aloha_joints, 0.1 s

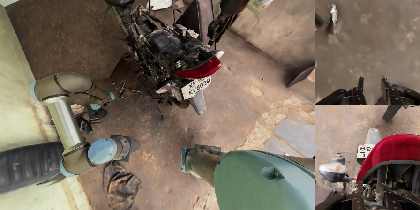R joints 89 -88 72 -75 -90 -43, 499 -174 892, 0 1 -100, -68 74 1, 32. L joints 121 -16 96 -171 -90 -73, 425 708 99, 0 0 -100, -97 -24 0, 33. Camera 77 3 1220, 32 8 -94, 11 -99 -5
[2.104, -0.284, 1.683, -2.986, -1.576, -1.266, 0.38, 1.550, -1.528, 1.264, -1.312, -1.567, -0.748, 0.37]

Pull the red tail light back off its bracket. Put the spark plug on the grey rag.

[1.993, -0.263, 1.639, -2.961, -1.574, -1.391, 0.38, 1.592, -1.557, 1.301, -1.323, -1.577, -0.706, 0.37]
